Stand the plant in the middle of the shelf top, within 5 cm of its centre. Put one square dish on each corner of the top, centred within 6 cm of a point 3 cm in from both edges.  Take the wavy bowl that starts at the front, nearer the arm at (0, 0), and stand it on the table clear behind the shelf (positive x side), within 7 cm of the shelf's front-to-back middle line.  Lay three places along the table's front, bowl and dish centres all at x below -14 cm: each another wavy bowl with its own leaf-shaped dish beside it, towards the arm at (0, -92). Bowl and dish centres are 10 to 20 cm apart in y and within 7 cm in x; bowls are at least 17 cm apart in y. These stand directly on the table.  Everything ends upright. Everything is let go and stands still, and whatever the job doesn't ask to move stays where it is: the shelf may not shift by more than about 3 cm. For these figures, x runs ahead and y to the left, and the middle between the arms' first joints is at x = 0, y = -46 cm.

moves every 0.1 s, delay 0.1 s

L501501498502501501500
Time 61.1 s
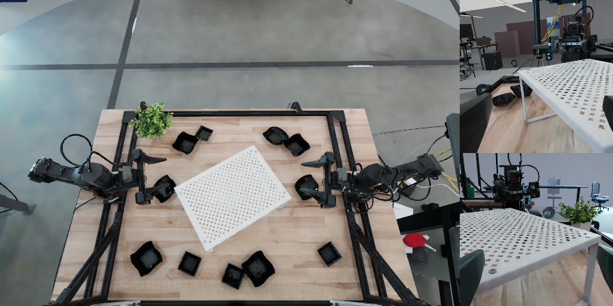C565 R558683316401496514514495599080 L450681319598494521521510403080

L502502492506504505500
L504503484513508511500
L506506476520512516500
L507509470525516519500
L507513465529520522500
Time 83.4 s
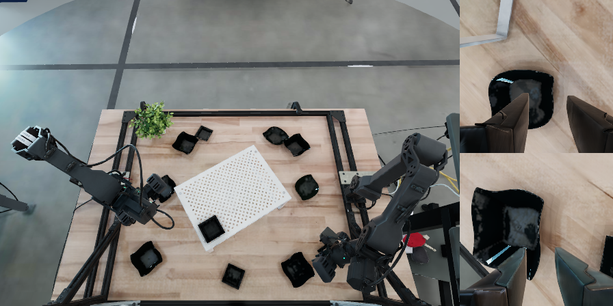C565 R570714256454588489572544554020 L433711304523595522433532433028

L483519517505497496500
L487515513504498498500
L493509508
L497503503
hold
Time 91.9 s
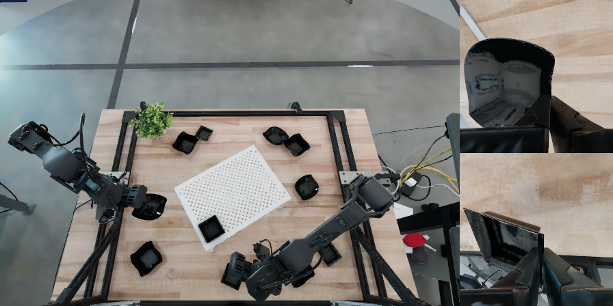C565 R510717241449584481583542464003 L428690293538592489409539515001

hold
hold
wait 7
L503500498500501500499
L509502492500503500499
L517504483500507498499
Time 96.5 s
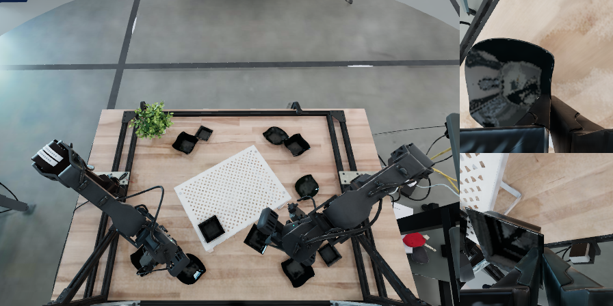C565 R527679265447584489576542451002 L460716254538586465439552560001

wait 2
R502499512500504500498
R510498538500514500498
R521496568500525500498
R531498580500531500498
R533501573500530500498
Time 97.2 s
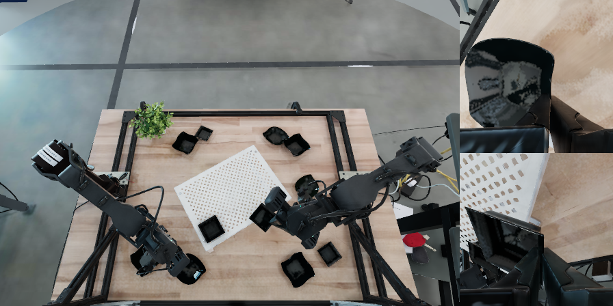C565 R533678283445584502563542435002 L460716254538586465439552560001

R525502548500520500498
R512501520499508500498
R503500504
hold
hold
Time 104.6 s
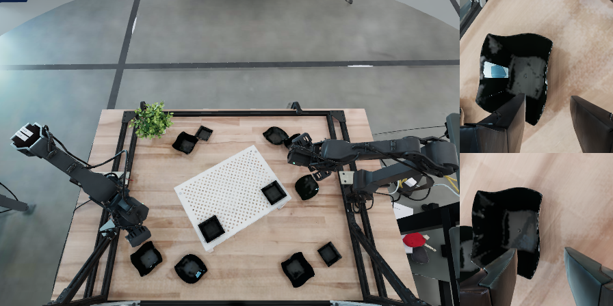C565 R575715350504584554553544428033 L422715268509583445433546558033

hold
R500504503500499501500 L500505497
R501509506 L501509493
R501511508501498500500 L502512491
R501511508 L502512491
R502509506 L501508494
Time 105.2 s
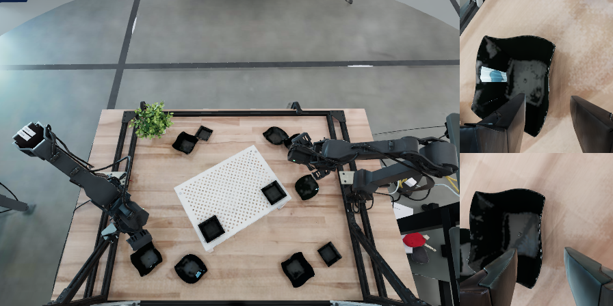C565 R575719352502584555555545429033 L422720265509583445433546558033

R502508506500498499500 L501508494
R501510507 L501511493
R501512508 L501512491
R501512508500498500500 L501512491499499500500
R502509505 L501508493
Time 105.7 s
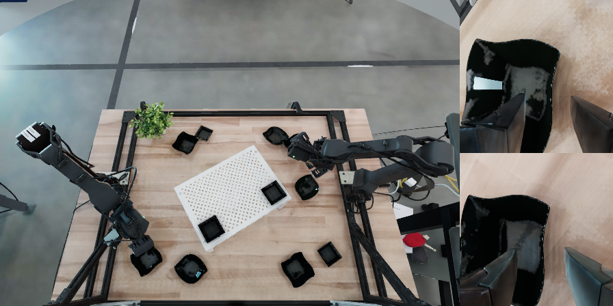C565 R576723356501584555556545430033 L422725262509583445433546558033

R501506503 L501505496
R500504502 L501504497
R500503502500501500466 L500503498501500500467
R501502500500500500466 L500501499500500500467
R500500500500500500480 L501499500500500500480
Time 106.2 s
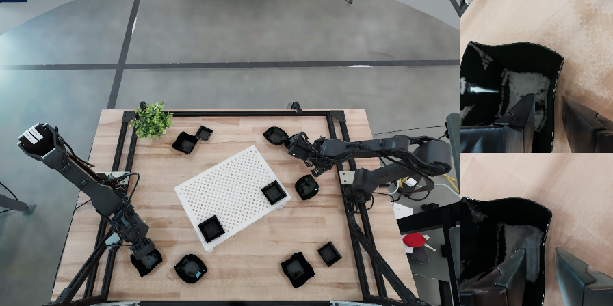C565 R576725357501584555557544431001 L422727260509583445433546558001

hold
hold
hold
R501494500 L500494500
R501488500 L500488500
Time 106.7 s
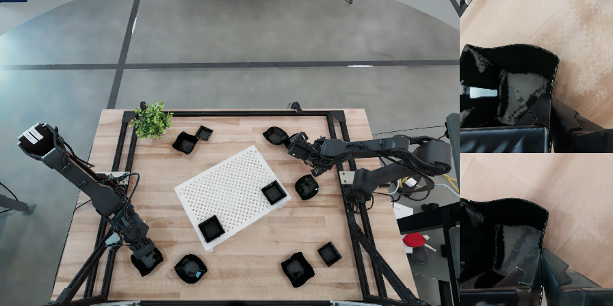C565 R576725357501584555557545431001 L422726260509583445432545558001

R500485499 L500485500
R501485499 L500485500
R501485500 L500484500
R500485500 L501484500
R500485500 L501484500
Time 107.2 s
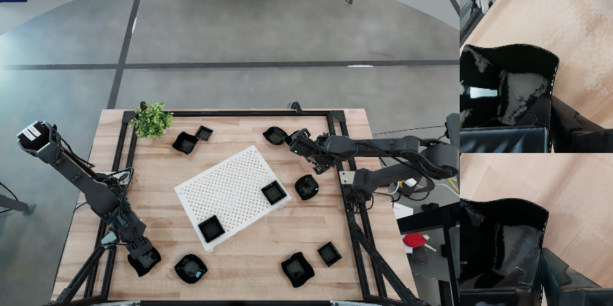C565 R576717357501584555557544431001 L422719260509583445432545558001

R500485499 L500485501
R501490500 L500489500
R500496500 L500496500
hold
hold
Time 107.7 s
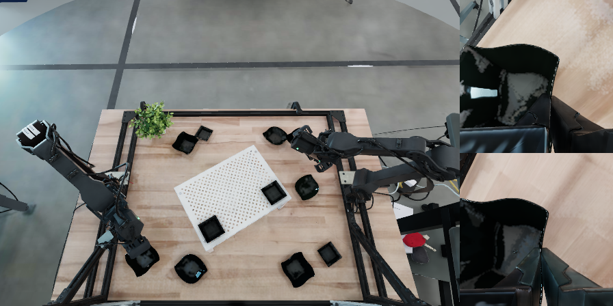C565 R576713357501584555557544431001 L422715260509583445432545558001

hold
L504496502500497500499
L514486508500491500499
L528473518500482500499
L536461530500474500499
L538451543501468500499
L533445555501463500499
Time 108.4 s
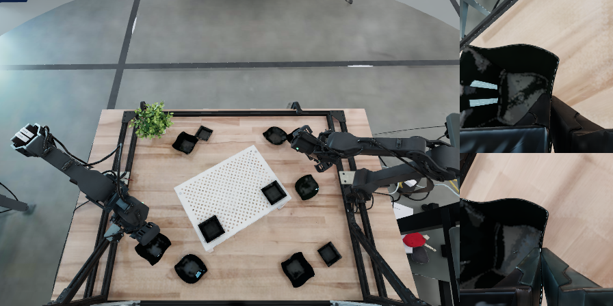C565 R576713357501584555557544431001 L436700272526583451417545532001

L522442563500461500499
L508442566500461500499
L494446564500462500499
L483453556499465500499
L477463543499470499499
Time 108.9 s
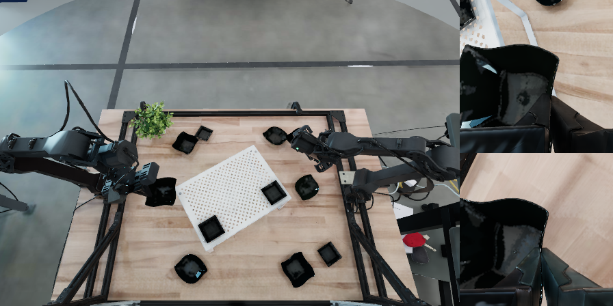C565 R576713357501584555557544431001 L439672303551583478415545474001

L478473531500477500499
L485484517500486500499
L494494507500494500499
L499499501
hold
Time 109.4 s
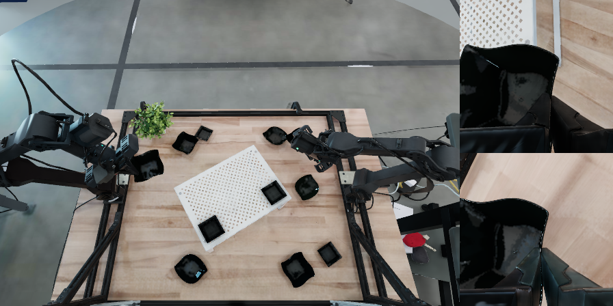C565 R576713357501584555557544431001 L433665311554583490422545456001

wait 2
L503500502
L511502505500498500499
L523506509500497500499
L534510513500496500499
L542516518500494500499
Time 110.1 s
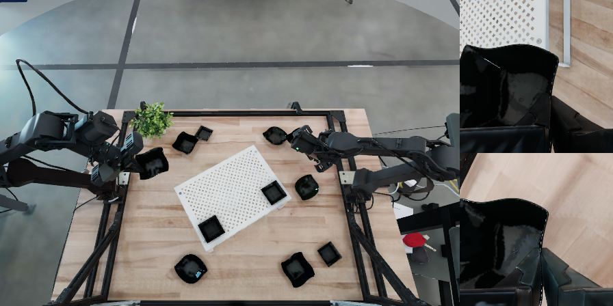C565 R576713357501584555557544431001 L441666314556582492425547453001

L547521523500492500499
L550527527500492500499
L550532531500491500499
L547537535500491500499
L544542536500490500499
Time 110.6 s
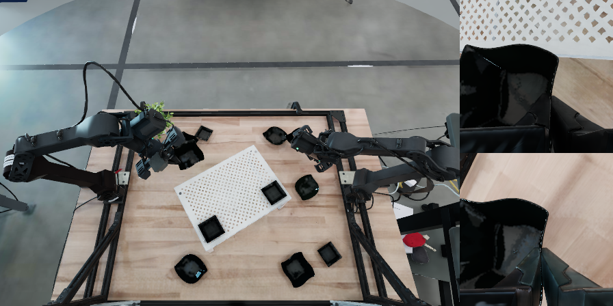C565 R576713357501584555557544431001 L465682328555583500432545442001

L538544537500490500499
L531545536500491500499
L525544534500492499499
L518543531500492499499
L513538526500493500499
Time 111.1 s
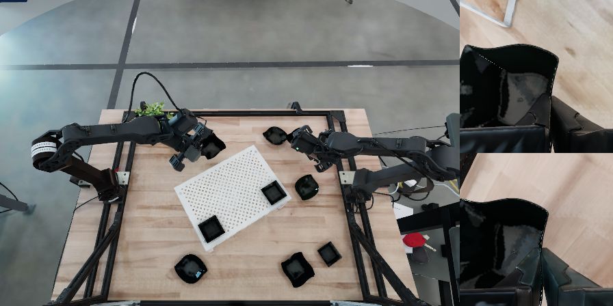C565 R576713357501584555557544431001 L479704346555583508442546433001

L508531522500494500499
L505524516500496500499
L502515510
L501506503
hold
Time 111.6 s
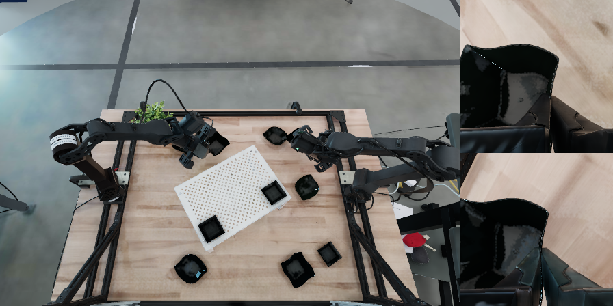C565 R576713357501584555557544431001 L482714353555583512446546429001

hold
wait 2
R498497498500498500499
R490490490500491500499
R480480480499483500499
R473471469499475500499
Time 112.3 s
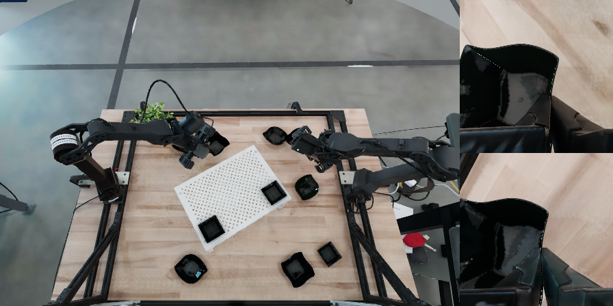C565 R572709353495584554565544438001 L482714353555583512446546429001

R472463458499469500499
R476456448499464499499
R483451441500460500499
R494450438500458500499
R506451439500457500499
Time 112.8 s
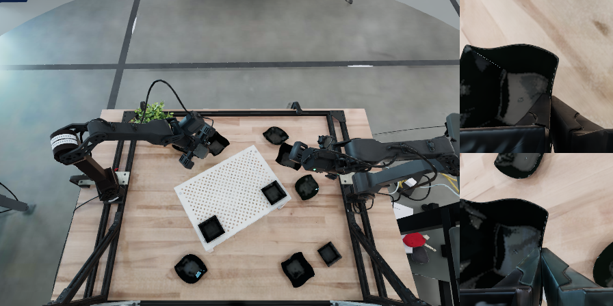C565 R562687328464584540589544488001 L482714353555583512446546429001

R517454444501458500499
R525459452501461501499
R528464462501466501499
R527472473501471501499
R523480483501478501499
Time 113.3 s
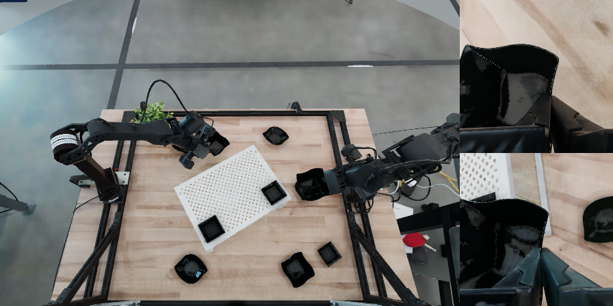C565 R573667306446584511578544545001 L482714353555583512446546429001

R514488491500486501499
R505495496500495500499
hold
hold
hold
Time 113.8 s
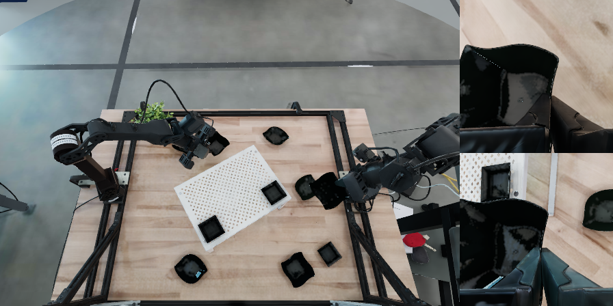C565 R577664304444583504572545553001 L482714353555583512446546429001

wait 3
R498500498
R490500494
R480499487
R469500480
R460502473
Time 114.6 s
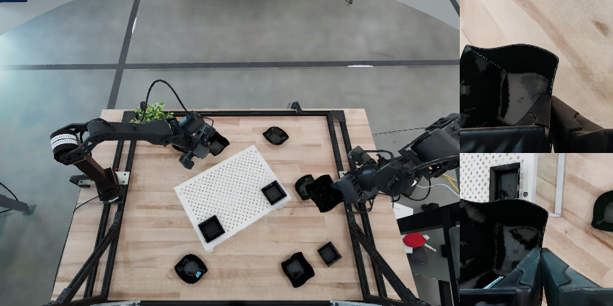C565 R570664300444583504571546553001 L482714353555583512446546429001

R452506469
R447511465
R443517461
R441525459
R440532458
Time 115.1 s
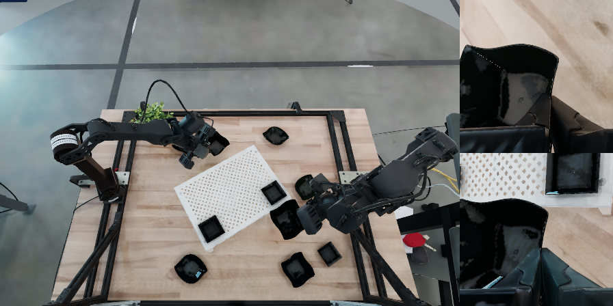C565 R543672281445584505572544554001 L482714353555583512446546429001

R442538459
R445544461
R451547464
R457550468
R463549473
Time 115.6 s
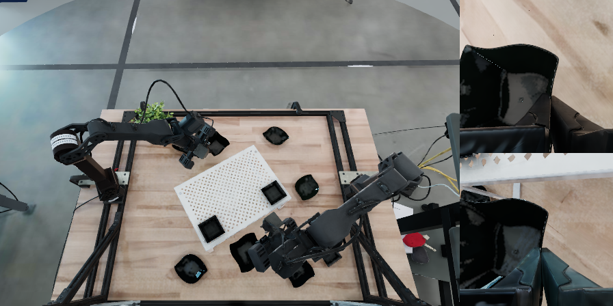C565 R517695263446584505572543554001 L482714353555583512446546429001

R470545477
R477538482
R484529488
R491517493
R496507497
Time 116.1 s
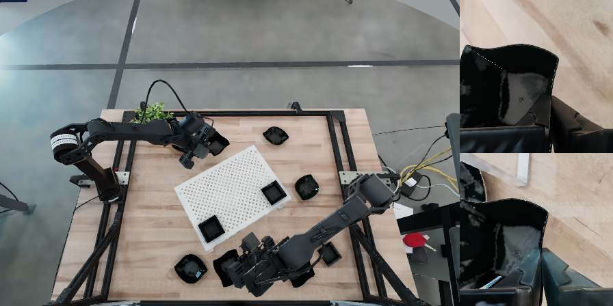C565 R508713255446584505572543554001 L482714353555583512446546429001

R499501498
hold
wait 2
R500506499 L500506500
R500512500 L500512500
R499516500 L500516500
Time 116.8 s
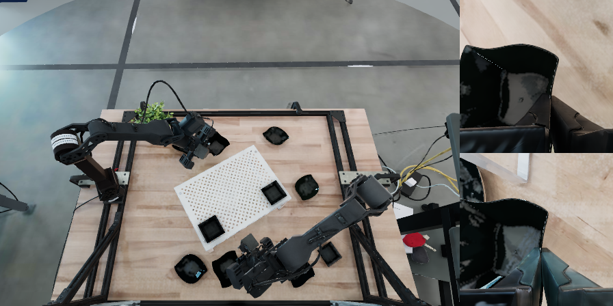C565 R507716255446584505572543554001 L482717353555583512446546429001

R499515500 L501515500
R500515501 L500515500
R500515500 L500515501
R499515500 L500515501
R499510500 L500510500
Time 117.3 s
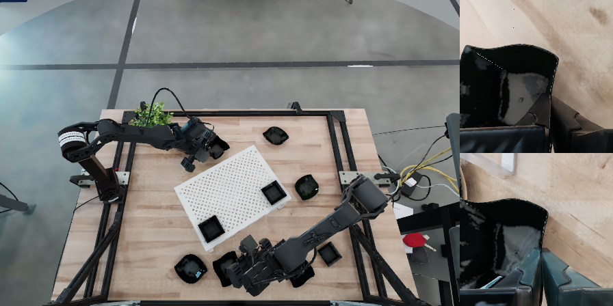C565 R507723255446584505572543554001 L482724353555583512446546429001

R500507501 L500506500
R500504500 L500505500
R500503500500500500533 L500504500499499500533
R500501500500500500533 L500501500500499500533
R500500500500500500524 L500500500500499500524
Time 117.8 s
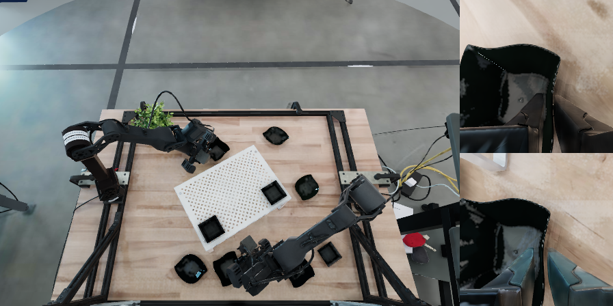C565 R507725255446584505572543554028 L482726353555583512447545429028

R500500500500500500506 L500501500500500501506
hold
hold
hold
R503495500 L497495499
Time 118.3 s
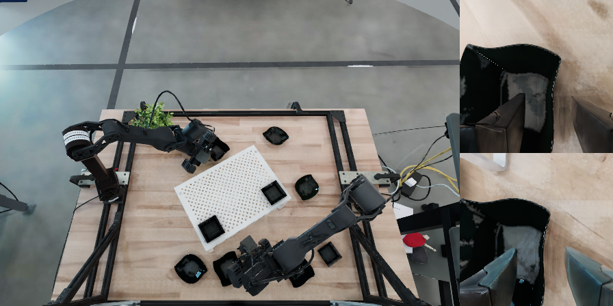C565 R507725255446584505572543554033 L482726353554583512446545429033

R507490500 L493490498
R508487499 L491488499
R509488500 L491488498
R508487500 L491487499
R509489500 L491488498
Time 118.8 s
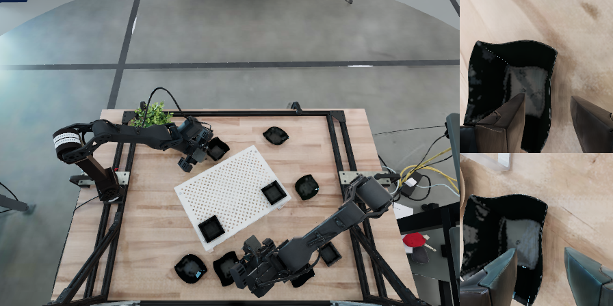C565 R510719254446584505572543554033 L478720352554583512447545429033

R509489500 L491489498
R505493500 L494493499
R504494500500500500540 L496494499
R504494500500500500540 L495494500
R503496500500500500533 L497496500
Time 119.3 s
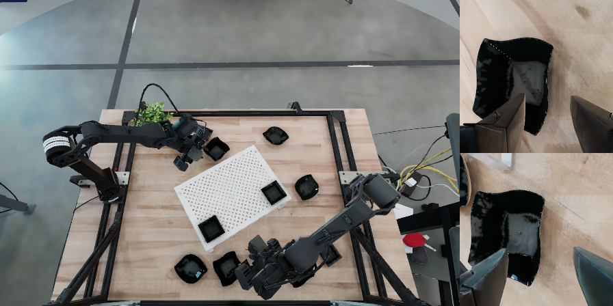C565 R513715254446584505572543554066 L475716352554583512446545429033

R501499500500500500514
R500500501500500500505
hold
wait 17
L491499501500496501500
L471498505502488504500
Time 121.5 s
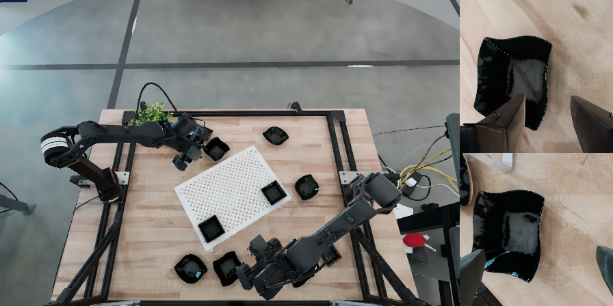C565 R514715254446584505572544554079 L474715351554583512447545428033

L448499508503478508500
L434500508504473509500
L437501506504474508500
L456501504503482505500
L481501502502492502500
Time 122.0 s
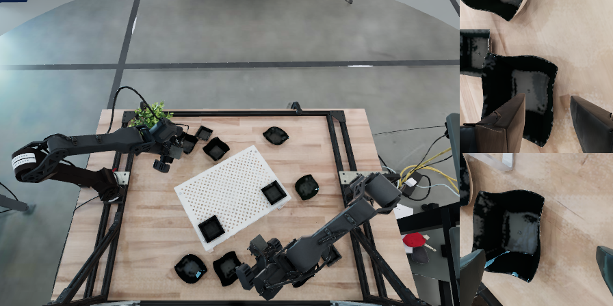C565 R514715254446584505572544554079 L447715355534587536472545415033

L496500501
hold
hold
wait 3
R517495500497499495500
R549486502492496485500
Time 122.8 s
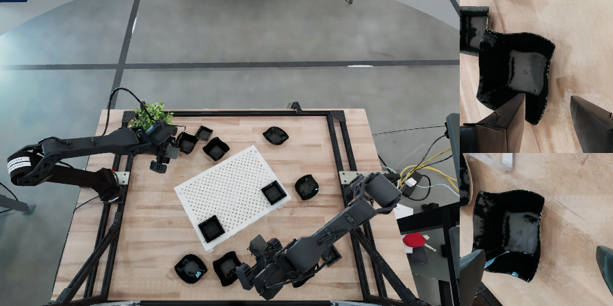C565 R515714254447584504572543554079 L447715355533587536473546415033

R559484503490495482500
R535491502494497489500
R509498501498499498500
hold
hold
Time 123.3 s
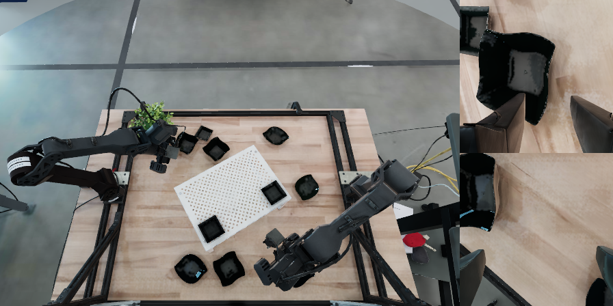C565 R530710255461592494577536553079 L447715355533587536473546415033

hold
R507502501499500497500
R527506502497499491500
R551509505493498485500
R573513508490497478500
